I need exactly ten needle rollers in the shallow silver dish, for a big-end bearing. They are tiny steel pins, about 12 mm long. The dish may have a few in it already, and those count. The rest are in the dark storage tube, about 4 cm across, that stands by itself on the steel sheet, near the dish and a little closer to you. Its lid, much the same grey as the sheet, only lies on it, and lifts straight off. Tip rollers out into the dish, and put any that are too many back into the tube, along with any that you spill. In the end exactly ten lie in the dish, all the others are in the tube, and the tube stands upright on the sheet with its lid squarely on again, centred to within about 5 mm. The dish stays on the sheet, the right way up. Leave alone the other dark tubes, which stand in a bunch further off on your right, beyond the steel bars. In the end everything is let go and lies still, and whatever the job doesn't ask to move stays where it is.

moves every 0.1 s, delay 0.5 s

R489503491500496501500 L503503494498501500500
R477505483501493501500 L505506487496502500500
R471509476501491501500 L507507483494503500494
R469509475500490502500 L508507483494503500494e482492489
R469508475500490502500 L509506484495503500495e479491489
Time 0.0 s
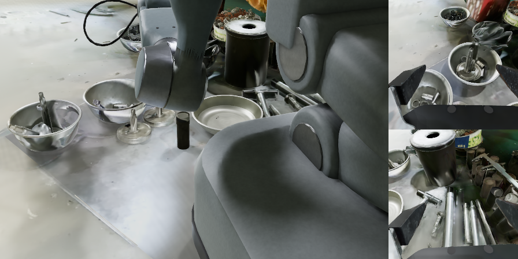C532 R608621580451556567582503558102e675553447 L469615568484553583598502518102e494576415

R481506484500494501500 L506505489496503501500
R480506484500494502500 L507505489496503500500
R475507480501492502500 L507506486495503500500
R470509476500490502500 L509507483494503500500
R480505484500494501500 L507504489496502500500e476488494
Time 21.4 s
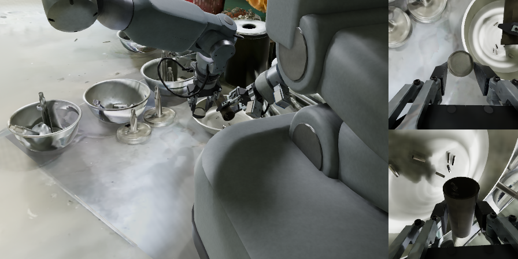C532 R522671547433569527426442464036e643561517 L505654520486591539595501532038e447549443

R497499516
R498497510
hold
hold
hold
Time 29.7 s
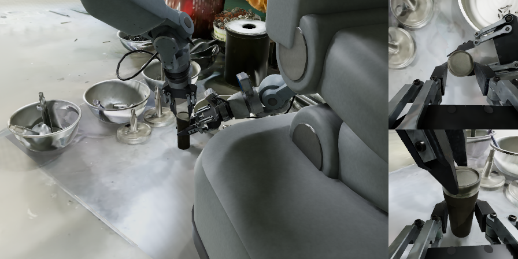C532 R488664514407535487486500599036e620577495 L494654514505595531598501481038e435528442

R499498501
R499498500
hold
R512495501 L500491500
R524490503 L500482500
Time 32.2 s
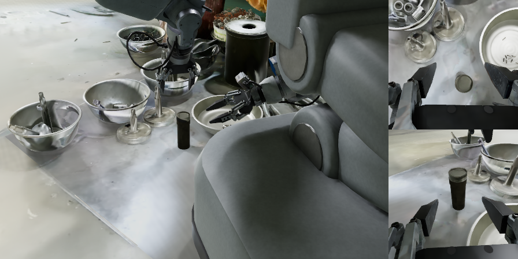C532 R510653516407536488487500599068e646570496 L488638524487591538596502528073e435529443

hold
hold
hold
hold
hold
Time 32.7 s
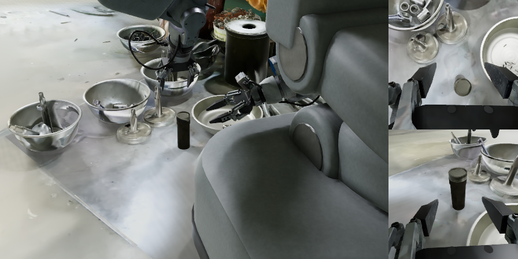C532 R510653516407536488487500599068e646570496 L488638525485591539595502532073e436530443

hold
hold
hold
hold
hold
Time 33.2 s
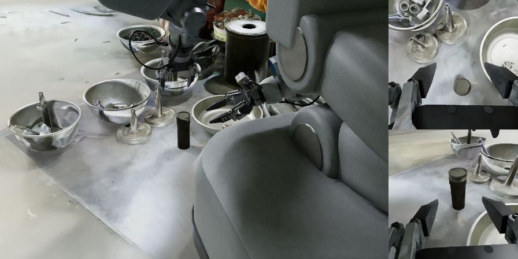C532 R510653516407536488487500599068e646570496 L488638525485591539595502532073e436530443

hold
hold
hold
hold
hold
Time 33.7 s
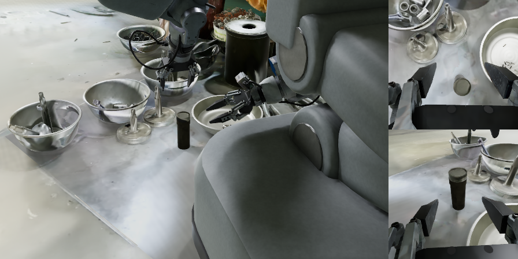C532 R510653516407536488487500599068e646570496 L488638525485591539595502532073e436530443

done
